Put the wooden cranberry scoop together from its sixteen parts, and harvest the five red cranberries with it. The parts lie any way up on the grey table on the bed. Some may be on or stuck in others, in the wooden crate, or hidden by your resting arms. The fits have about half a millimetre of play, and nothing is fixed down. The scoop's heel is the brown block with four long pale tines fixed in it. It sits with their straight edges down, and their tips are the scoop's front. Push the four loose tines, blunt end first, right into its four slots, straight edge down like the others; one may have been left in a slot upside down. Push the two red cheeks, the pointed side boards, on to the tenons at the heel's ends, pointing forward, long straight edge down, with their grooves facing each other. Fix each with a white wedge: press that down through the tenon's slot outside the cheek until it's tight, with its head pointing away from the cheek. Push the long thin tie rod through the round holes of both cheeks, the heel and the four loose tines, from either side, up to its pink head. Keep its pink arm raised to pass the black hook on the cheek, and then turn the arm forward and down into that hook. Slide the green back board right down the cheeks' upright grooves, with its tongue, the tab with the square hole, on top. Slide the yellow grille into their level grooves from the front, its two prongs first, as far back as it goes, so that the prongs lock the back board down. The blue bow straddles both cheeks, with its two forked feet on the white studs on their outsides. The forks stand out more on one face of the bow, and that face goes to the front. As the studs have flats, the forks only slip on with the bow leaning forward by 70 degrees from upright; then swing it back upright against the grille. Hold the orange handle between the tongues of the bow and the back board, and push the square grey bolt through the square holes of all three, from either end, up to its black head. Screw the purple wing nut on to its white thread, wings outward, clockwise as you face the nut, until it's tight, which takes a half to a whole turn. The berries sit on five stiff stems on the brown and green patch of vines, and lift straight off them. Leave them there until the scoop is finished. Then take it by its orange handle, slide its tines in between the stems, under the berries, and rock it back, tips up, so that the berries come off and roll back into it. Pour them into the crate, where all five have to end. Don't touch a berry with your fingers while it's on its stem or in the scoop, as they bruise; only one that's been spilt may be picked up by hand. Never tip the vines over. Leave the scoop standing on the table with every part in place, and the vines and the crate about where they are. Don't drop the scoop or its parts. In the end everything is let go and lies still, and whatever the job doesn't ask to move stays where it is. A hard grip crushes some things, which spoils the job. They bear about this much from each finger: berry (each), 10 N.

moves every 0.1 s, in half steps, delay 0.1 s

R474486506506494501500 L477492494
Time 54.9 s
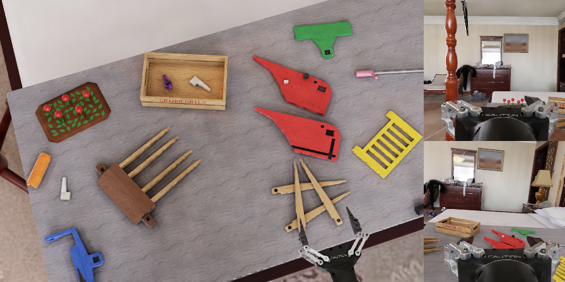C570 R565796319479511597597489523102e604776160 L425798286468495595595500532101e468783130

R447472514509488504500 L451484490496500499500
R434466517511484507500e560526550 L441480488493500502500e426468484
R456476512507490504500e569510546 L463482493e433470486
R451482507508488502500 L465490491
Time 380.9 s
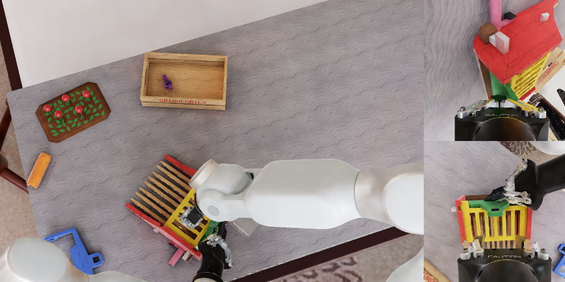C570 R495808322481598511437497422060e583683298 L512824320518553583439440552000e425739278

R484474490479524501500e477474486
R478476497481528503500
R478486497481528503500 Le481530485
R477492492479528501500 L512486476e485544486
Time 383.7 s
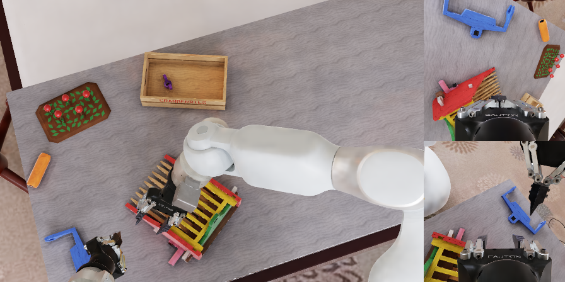C570 R469809310453581464413466536051e581705310 L454794307506579561443452567000e389698206

R474514488481524503500e508536510 L433510490516476502500e486534449
R486514490485516501500 L456510485510482500500e499504471
R482512489485518503500 L454514485510482500500
R471514491481526503500 L441514490516478502500
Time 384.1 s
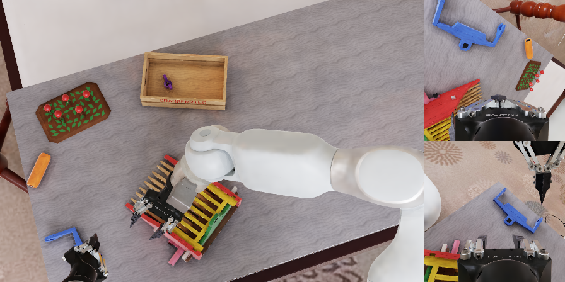C570 R464811309446575463421469553051e582710311 L441794307495571570434445551000e387703198

R484516490485516501500 L464516487509486498500e497512481
R484516488485514503500 L466518488511486497500e501500488
R472516489481522503500 L440520492518478502500
R484518490487516501500 L465526485509486498500
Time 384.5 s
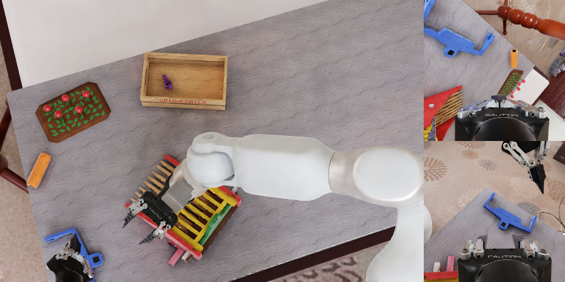C570 R460814307439569462431476568051e582715312 L429796306484561578427440532000e386707193

R483516492487516501500e507532506 L470532487509488496500
R474518489483522502500e507542506 L450532494517484498500e495518505
R481520487485516503500 L458540488509486498500e496504516
R477522484483518504500 L464548489504492501500
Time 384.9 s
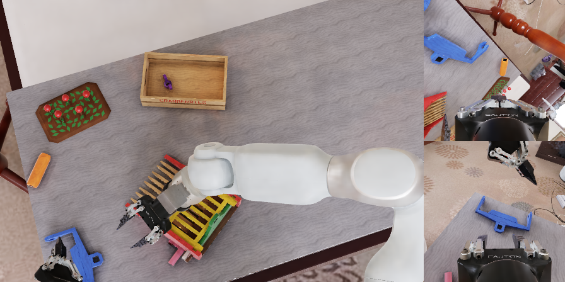C570 R456818305433565464440482578051e583722313 L421801304478554581423440519000e384713192

R468528486479526503500 L466552494506494499500
R468542480479524501500 L476542490e496510517
R468538480483520502500 L494520492e502484527
R471532483485516503500 L504504499
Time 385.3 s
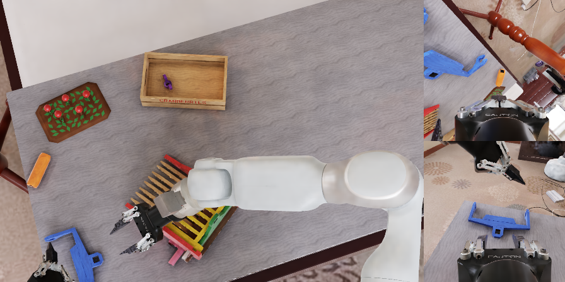C570 R449825303426559468456493589051e582730314 L417808304475552582422440514000e383715194

R484518490491508502500 L504504499
R489518493496504501500 L502502499
R487516495 L502502499e503488513
R488518491498502500500 Le502484517
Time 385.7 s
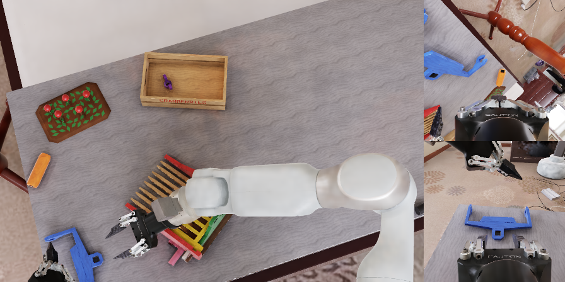C570 R447829302424557469460496592051e580736314 L417808303475552582422439515000e384713196

R489514493498502501500e498526500
R491514494496502501500e500526498
R491514496
R490512498498504500500
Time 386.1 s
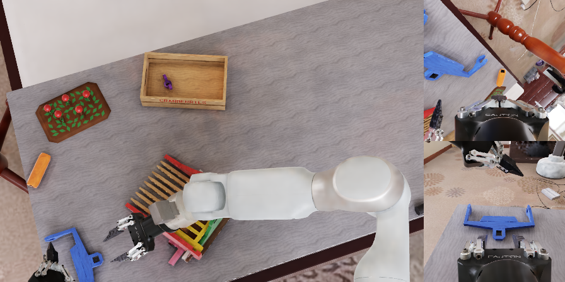C570 R445832302423556469462498592051e579740314 L417808303475552582422439515000e384712198

R489510493 Le503484515
R496506493 Le503486513
R497502495
hold
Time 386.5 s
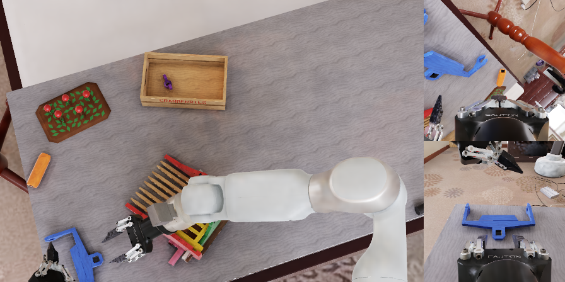C570 R444833301423556470463498593051e578741314 L417808303475552582422439515000e384711199

hold
hold
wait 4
R482514491
R463530485
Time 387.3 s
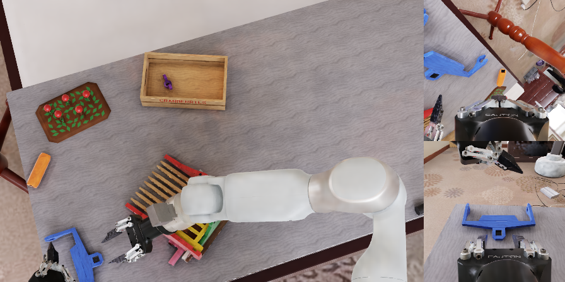C570 R443834301423556471463498593051e576742314 L417808303475552582422439515000e384710199

R462532480
R466528488
R475520492e485536494
R481514493e495534495
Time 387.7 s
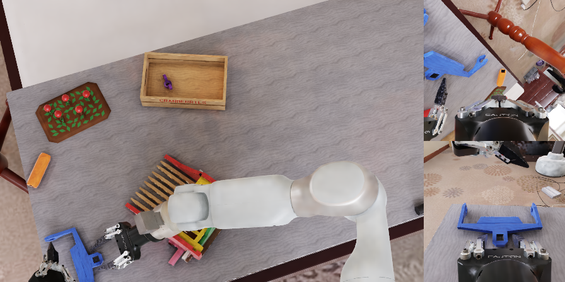C570 R436840297423556470462498593051e571747314 L417808303475552582422439515000e384710199

R492506498498500500460
R498502501500500500460
R500500502500500500461
R500500500500500500471
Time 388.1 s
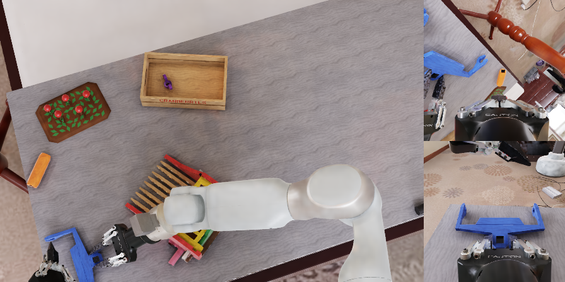C570 R435840297423556470463499593030e570750313 L417808303475552582422439515000e384710199

R500500500500500500471
R500500500500500500471
R500486500
R500474500
R500446502
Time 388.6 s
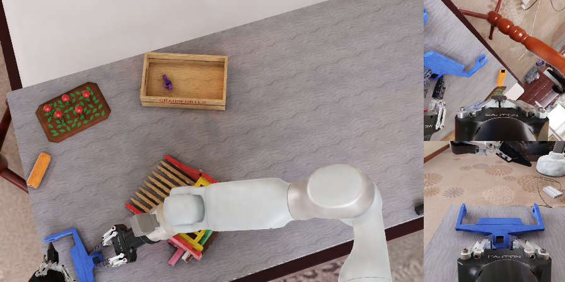C570 R434839296423556469462499593030e571749314 L417808303475552582422439515000e384710199

R501426504
R499446504e522490501
R500480502e515508497
R503502497
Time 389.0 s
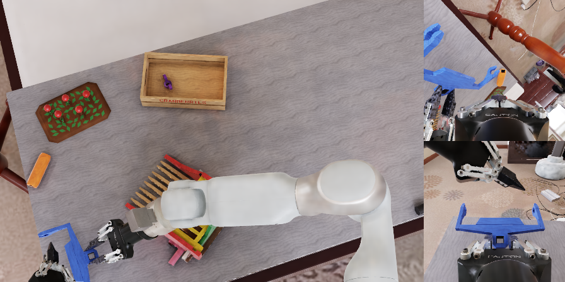C570 R434829297423556470463498593030e573745314 L417808303475552582422439515000e384710199

hold
hold
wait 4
R519478498509488498490 L519460505496502499500
R537454499515476496490 L538420511495502497500
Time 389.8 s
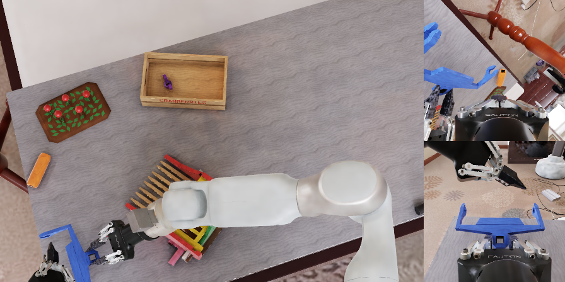C570 R436828296425557468459497591030e574744314 L418806303475555580421440516000e385707198

R536454505518476494490 L549408518495506495526
R532470504515480496490 L546424515492506492526e533430483
R533478498514482495490e515474499 L539428516491506494520e532436479
R537476501515480496490e515472499 L542432514486508490505
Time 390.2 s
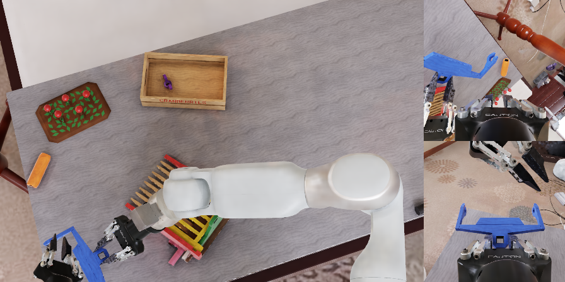C570 R444821296433564463445489583030e577734315 L427791305481562576419447523025e391695195

R535470498515476496490 L546436513483510484500
R525478500511482497490 L527444517490506489500
R531478501514482495490 L523454514489506487500
R544476498518474494490 L535462507480508479500
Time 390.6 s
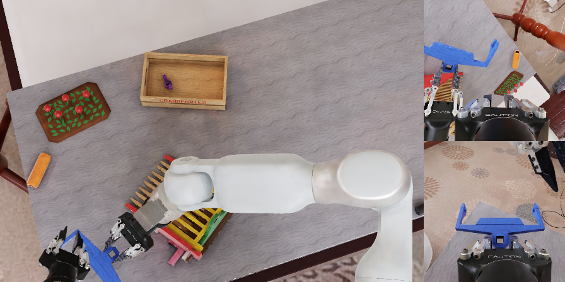C570 R451816296441570460432484572030e579727314 L437783306495574567415462535025e396686190

R545468501520470495490 L530456511483508475500e531458491
R545472501520472493490e512464495 L528462511483510475500e535452500
R545472501520472495490e512468493 L519474507481508477500
R544468498517472496490 L521478507481508475500
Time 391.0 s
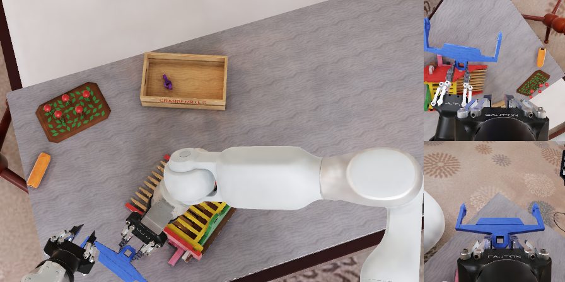C570 R461810295453578459418478552030e580718313 L445777306515582555413485546025e401680190

R545470501520472495490 L524484504481510475500e521470526
R545472501520472493490 L522486503483512475500e527462533
R546472499518470492490 L514492501481512477500
R546472499520470495490 L514496501481512475500
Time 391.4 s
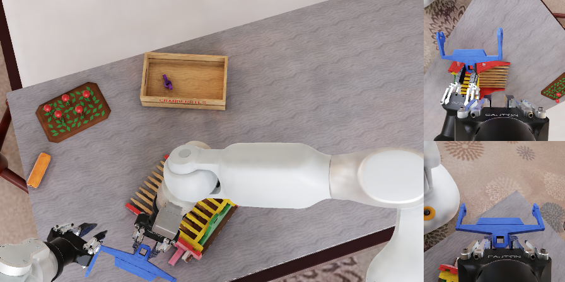C570 R470804295466586462407476530030e582710311 L452775305536584540417509555025e404676196

R545474501520472495490e515474489 L518496502484514473500e509488549
R548474499518472492490e515476489 L519498498482514473500e515482557
R544472496518472494490 L513504497481512477500
R544472498520470495490 L515506497483514477500
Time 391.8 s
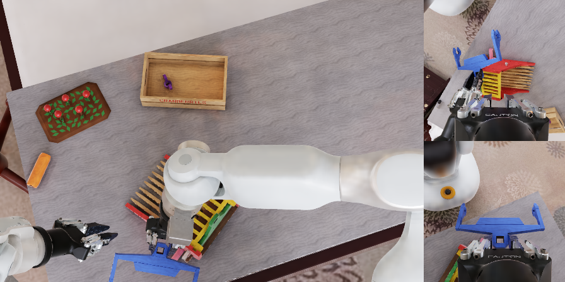C570 R480799295478592469403479506030e585704309 L457775304557579524428533561025e404675207

R546474499520470495490 L519506497483516475500
R544472498520472495490 L519508497481514475500e501512570
R546472497520472493490 L520512495481514475500e505514573
R546474497520470493490 L520514493483514475500
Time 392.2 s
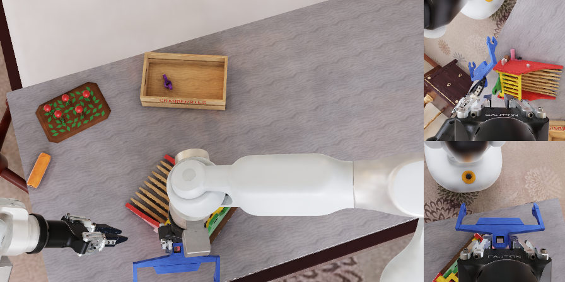C570 R490794295488597479403484482030e587697306 L463776302573568506445554563025e403680220

R525484498511482497490 L521518489483516475500
R506494499 L524522485481516475500
L527528484483514477500
L525530481486512480500
